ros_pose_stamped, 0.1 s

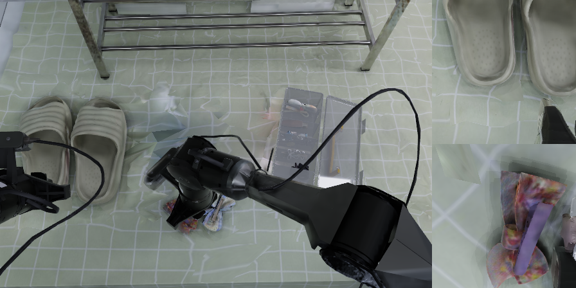R 241 81 15, -2 -3 -100, 76 -65 0, 10. L 237 336 168, 50 0 -86, 2 -100 1, 20. Camera 9 49 761, 45 0 -89, -1 -100 0
right_pose: {position: {x: 0.2412, y: 0.0807, z: 0.0148}, orientation: {x: 0.909, y: 0.417, z: -0.015, w: 0.010}}
right_gripper: {position: 0.0104}
left_pose: {position: {x: 0.2371, y: 0.3356, z: 0.1676}, orientation: {x: 0.965, y: 0.009, z: 0.261, w: 0.002}}
left_gripper: {position: 0.0199}

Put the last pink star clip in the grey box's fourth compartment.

right_pose: {position: {x: 0.2480, y: 0.0891, z: 0.0337}, orientation: {x: 0.909, y: 0.417, z: -0.005, w: 0.000}}
right_gripper: {position: 0.0061}
left_pose: {position: {x: 0.2371, y: 0.3356, z: 0.1678}, orientation: {x: 0.965, y: 0.008, z: 0.262, w: 0.001}}
left_gripper: {position: 0.0194}
